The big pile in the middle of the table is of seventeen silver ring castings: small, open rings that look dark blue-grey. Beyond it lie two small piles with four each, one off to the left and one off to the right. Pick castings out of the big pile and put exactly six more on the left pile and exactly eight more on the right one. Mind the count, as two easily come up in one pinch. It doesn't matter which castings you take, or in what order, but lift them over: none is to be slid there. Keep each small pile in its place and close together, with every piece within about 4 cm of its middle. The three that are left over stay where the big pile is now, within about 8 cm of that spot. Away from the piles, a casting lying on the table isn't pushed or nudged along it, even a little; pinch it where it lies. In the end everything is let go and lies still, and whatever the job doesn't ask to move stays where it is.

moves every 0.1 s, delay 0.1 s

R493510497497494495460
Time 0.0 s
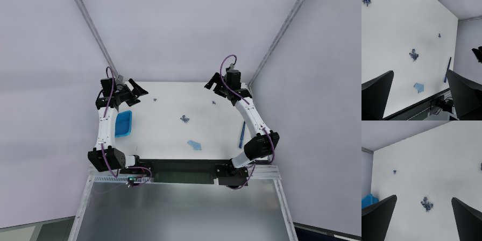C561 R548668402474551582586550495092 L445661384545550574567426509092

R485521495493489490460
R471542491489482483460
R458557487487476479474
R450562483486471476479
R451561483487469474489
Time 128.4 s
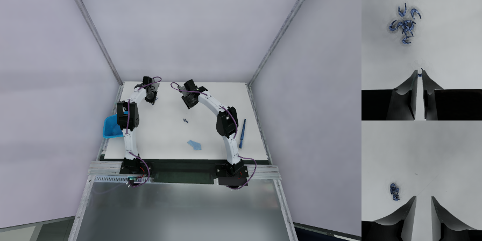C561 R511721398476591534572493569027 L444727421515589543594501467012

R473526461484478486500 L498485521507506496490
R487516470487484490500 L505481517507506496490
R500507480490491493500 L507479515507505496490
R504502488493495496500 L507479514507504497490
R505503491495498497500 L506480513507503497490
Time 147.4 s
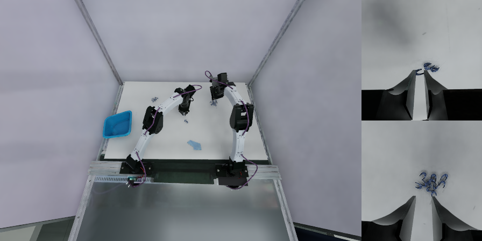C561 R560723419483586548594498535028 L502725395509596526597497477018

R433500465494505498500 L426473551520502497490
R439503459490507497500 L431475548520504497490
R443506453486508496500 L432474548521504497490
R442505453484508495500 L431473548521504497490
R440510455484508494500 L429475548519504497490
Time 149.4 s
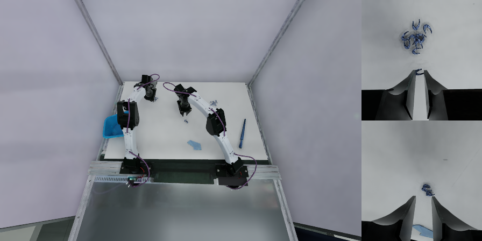C561 R508728389492598519596502528028 L446726425513586549597500475018

R500503497 L497492501
R499502497 L498492500
L499493499
L500493499
L501494499
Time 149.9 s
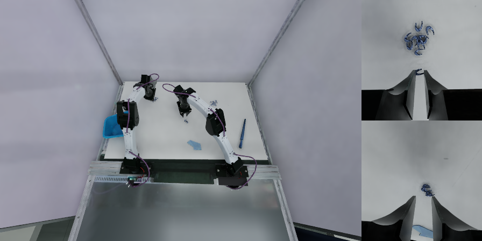C561 R508728388494598518596501528028 L445725426513586550597500475018

L501496499
L501501498
L501504498
L500505498
L501505498
L501505498
L500505498
L500505498
L500505498
L500505498
R501504500499500500500 L505506503
R501509500498500499500 L509508508
R502515499497500498500 L513511514
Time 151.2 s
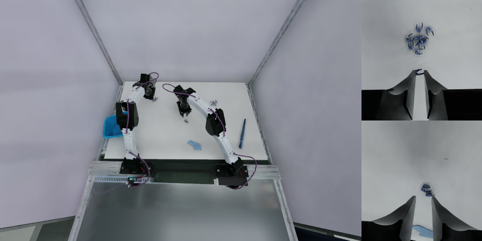C561 R508729388494598518596501528028 L445722426513585552597501475018

R502520499496500498500 L516515519
R503523498495500497500 L518521518
R503524498495500497500 L517525513496499500490
R502521498496500497500 L512524508496499501490
R502516498496500498500 L507521506497498501490
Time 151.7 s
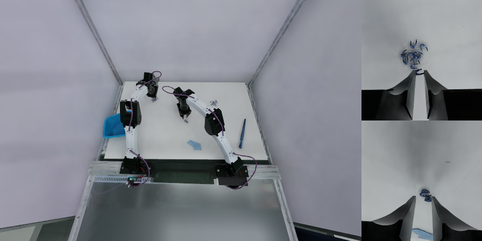C561 R508735387497599514596499528028 L451726433515584552596500473018

R502512499497500499500 L504518503497498501490
R502510499 L503515503
R501509499 L503514503
R501509499498500499500 L503513503
R501508499 L503511503
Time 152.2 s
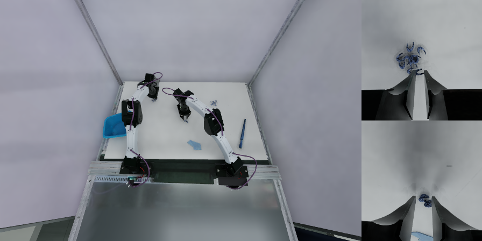C561 R509737386498599513596498528028 L451728433515585551597499474018

R501508499 L503511504
R501507499 L503511504
R501506500 L503511503
R501506500 L503511504
R502506500 L503509503
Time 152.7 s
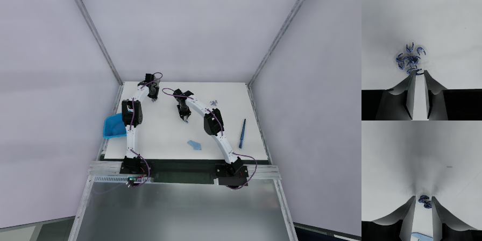C561 R509738386498599513596498528028 L452730433514585550597499474018

R501506500 L501505503
R501505500
R501503500 L498497502
R500501500 L498496502
L499497501
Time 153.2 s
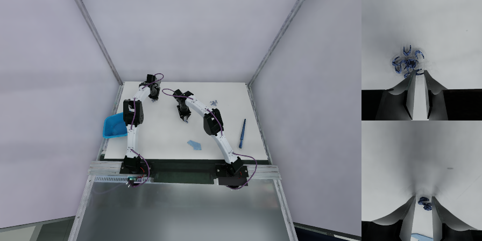C561 R509739386499599512596498528028 L452732433513586549597499475018

L499498501
L499498501
L499497501
L499497501
L499498501
L500498501
L500498500
L501498500
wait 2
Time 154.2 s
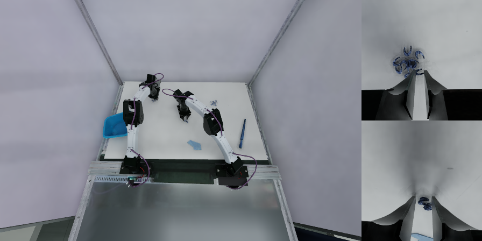C561 R509739386499599512596498528028 L452732434513586550597500475018

hold
R500501500499500500472
R500501500499500500472
R500501500500500500481
R500501500500500500487
R500501500500500500487
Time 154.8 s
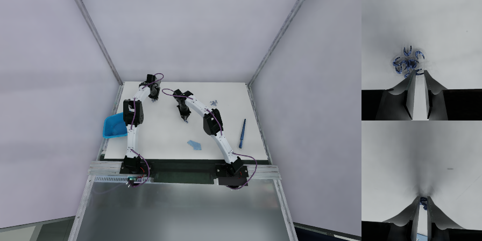C561 R509739386499599511596498529014 L452732434513586550597500475018

R500501500500500500487
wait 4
L500499500501500500514
L499499500501500500509
L499499500500500500508
L499500498
L500500497
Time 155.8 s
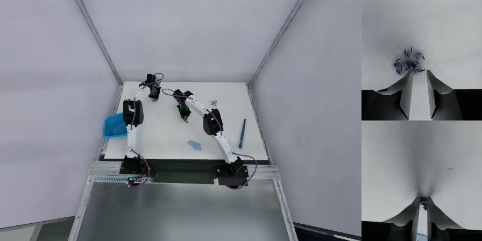C561 R509739386499599511596498529014 L452731434513585551597500475027

L500500497
R500496501501500501490 L500495498500500500500
R499491501502500501490 L500490499501500500500
R498481503504500503490 L500480500503500500500
R497471504506500504490 L500472501505500500500
R496460506508501506490 L500464501507500499500
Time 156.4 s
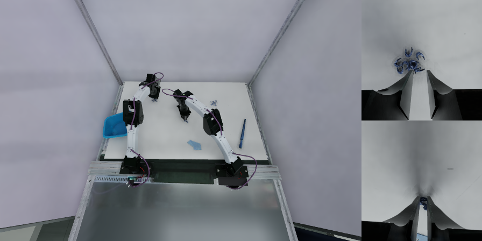C561 R509739386499599511596498529014 L452728435514584553597500475027

R496449507510501507490 L500462501507500499500
R510441513512501508490 L488478485501500500500
R525435519514500507490 L478495470495500501500
R548439527516500507490 L476510466491500501500
R567447538518500506490 L477513473491500502500
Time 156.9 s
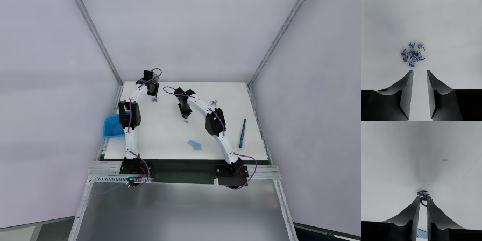C561 R513731388495598517596500528014 L449718429513582555597501476027

R578460543519500506490 L486510486493501501500
R578467547521498506490 L495509491495502500500
R574473547521496506490 L500507493496503500500
R570474546522495505490 L500506494497503500500
R568476546521494504490 L500506495497502500500
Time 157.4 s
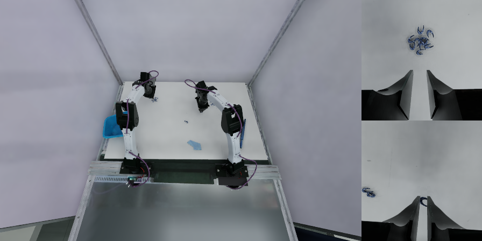C561 R546729400493596529597501523014 L445719427511584553597501477027

R569477546521494504490 L500506495497502499500
R563479542518494503490 L500506495497502499500
R556481538515494502490 L500505496
R538481529512494501490 L499505498
R522483522509493501490 L498504499
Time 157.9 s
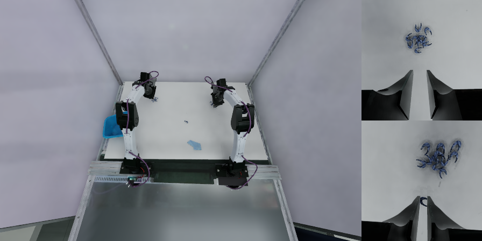C561 R572730411490591540597501522014 L446720426513585551597500475027

R507484518507494500490 L498504500
R501483516507495500490 L499504500
R498481513507496500490 L500504500
R498479512507497500490 L500503500
R498479512507497501490 L500504500
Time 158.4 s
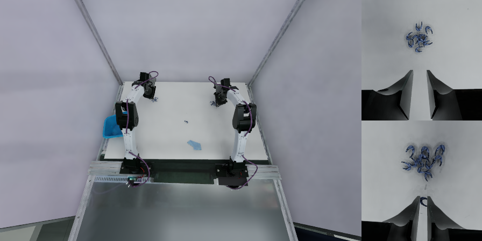C561 R574731412489591540597501526014 L445720426513585551597500475027

R498479512507497501490 L501503500
R498480511506498501490 L500503500
R499484508505499500490 L500503500
R500488504504499500490 L500503500
R500492501 L500503500
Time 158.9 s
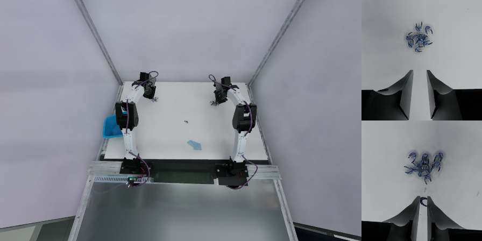C561 R574728415487589543596500528014 L445720426513585550597500475027

R500493500 L501503500
R500494499 L501502501
R500494499 L500502501
R500495499
R500498498
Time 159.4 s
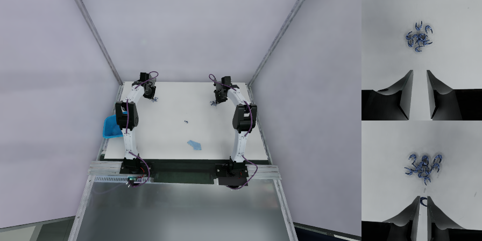C561 R574726416487588545596499528014 L445720425513585550597500475027

R500502497
R500505497
R500507496
R500506496
R500506497
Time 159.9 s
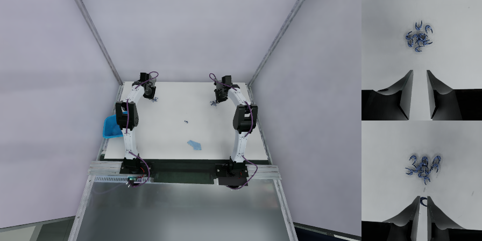C561 R574725416487588546596499528014 L445721425513586550597500475027

R500504498
R500502499 L501498501
R500502499 L500498501
R500502499 L500498501
R500502499
R498504510
R496506522
R494510535
R493516544
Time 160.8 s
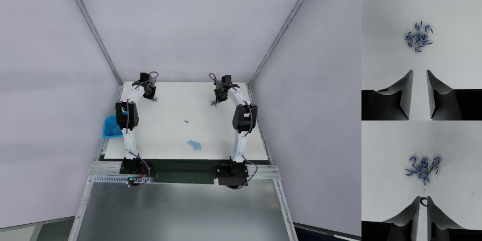C561 R573725421487587548596499528014 L445721425513586550597500475027

R492524537496501500490
R491527528494501500490
R492527515494501500490
R493524507494501499490
R496521499495501499490
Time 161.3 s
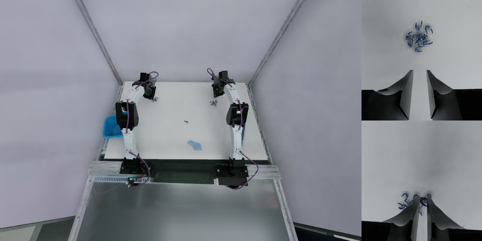C561 R572731434487587547596499529014 L445721425513586550597500475027

R497517499496501499490
R498515499497501499490
R499515499
R499515499
R499515499
R499515499
R499515499497501499490
R499514499
R498509500
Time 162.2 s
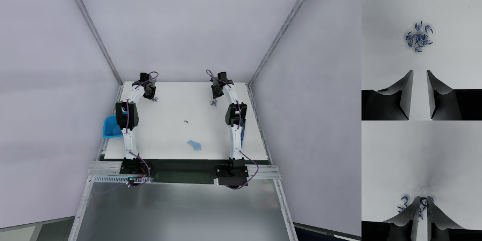C561 R571736434487589544596500529014 L445721425513586550597500475027

hold
R499493502
R500494501
R501497500
R501497500
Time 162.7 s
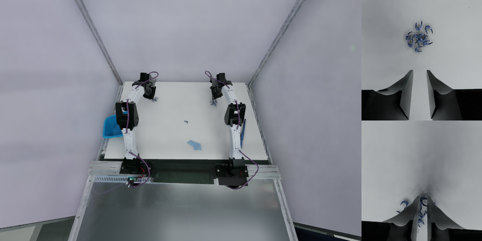C561 R571737434488589544596499528014 L445721425513586550597500475027

R501497500
R501497500
R501498500
R501498500
R501498500
R501498500
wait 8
R500498500501500500514
R500499500501501500509
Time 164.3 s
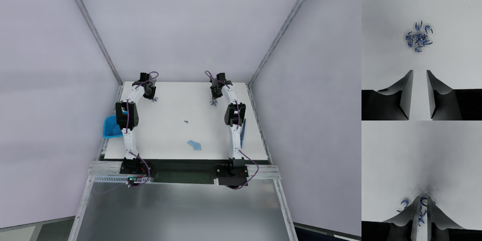C561 R571737434488589544596500528014 L445721425513586550597500475027

R500499500501501500508
hold
R500495502
R500494503
R500489504
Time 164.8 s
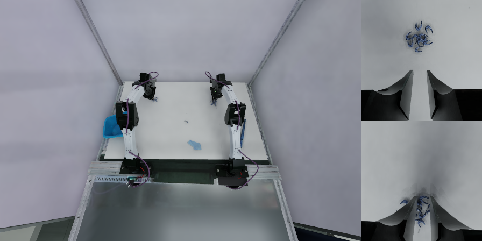C561 R571738433488589543596500528023 L445721425513586550597500475027

R499485504503500501500
R499477505505500501500
R499467506507500501500
R499458507509500501500
R500456506509500501500
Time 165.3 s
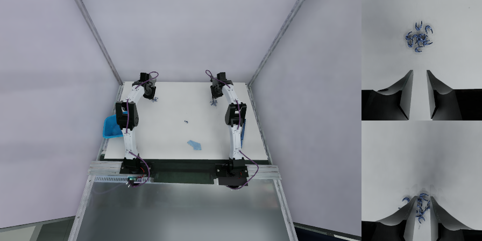C561 R571731434487587548596499528023 L445721425513586550597500475027

R503471487504500500508
R506488468499500500508
R509502451494499500506
R510503450494499500500
R509501467
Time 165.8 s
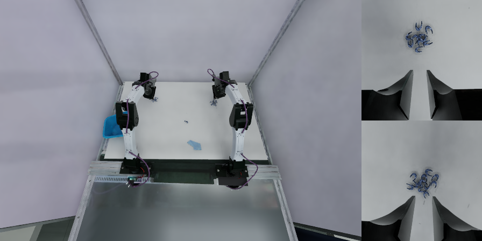C561 R571723421487588546596499528030 L445721426513586550597500475027

R508501480499499500500
R506503494
R504506500
R503508500
R503508500
